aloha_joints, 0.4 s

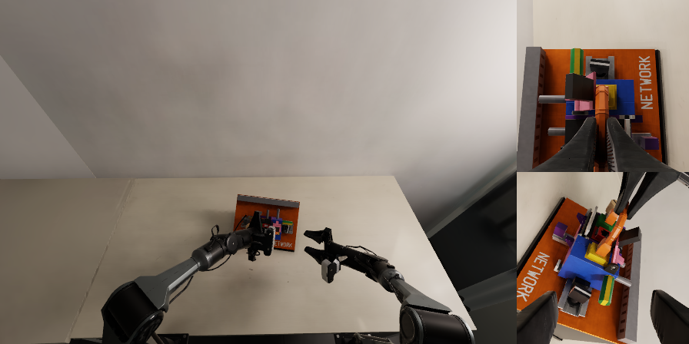R joints -7 84 -28 -84 -60 -35, 295 -159 179, 52 78 -34, 38 14 91, 70. L joints -39 96 -60 -43 14 108, 329 -15 177, 49 -58 -65, -74 11 -66, 9. Camera -52 34 926, 67 -2 -74, -1 -100 2
[-0.680, 1.667, -1.047, -0.749, 0.245, 1.891, 0.09, -0.120, 1.466, -0.491, -1.462, -1.049, -0.614, 0.70]

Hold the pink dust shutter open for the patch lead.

[-0.682, 1.677, -1.042, -0.757, 0.219, 1.890, 0.30, -0.120, 1.466, -0.491, -1.462, -1.049, -0.614, 0.70]
